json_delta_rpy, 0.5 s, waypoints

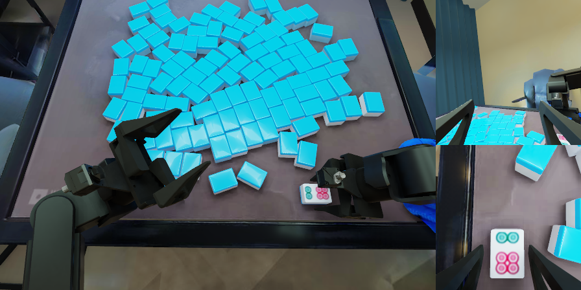R 500 -84 25, 0 50 -87, 100 -1 -1, 54. L 542 152 199, 38 -80 46, -87 -48 -13, 79. Camera 418 111 485, 37 0 -93, -1 -100 -1

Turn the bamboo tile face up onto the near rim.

{"right": {"position": {"x": 19.4, "y": 50.1, "z": 35.4}, "rotation": {"roll": 4.2, "pitch": -1.0, "yaw": -10.4}, "grip": 0.55}, "left": {"position": {"x": 0.6, "y": -0.7, "z": 0.3}, "rotation": {"roll": 0.0, "pitch": -0.1, "yaw": 0.0}, "grip": 0.80}}
